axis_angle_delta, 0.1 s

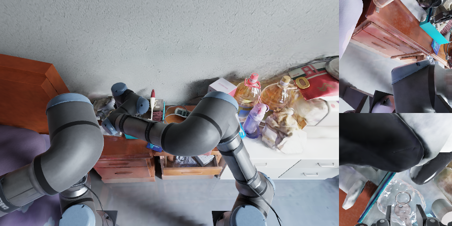R 508 199 436, -3 -3 -100, 55 -83 1, 36. L 81 508 640, 43 -49 -76, 25 -74 62, 88. Camera -98 -43 1299, 64 2 -77, 1 -100 -2

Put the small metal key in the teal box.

right position: -0.4 0.1 2.4; rotation: 0.81 -0.58 0.12 0.4
left position: 0.0 0.0 0.0
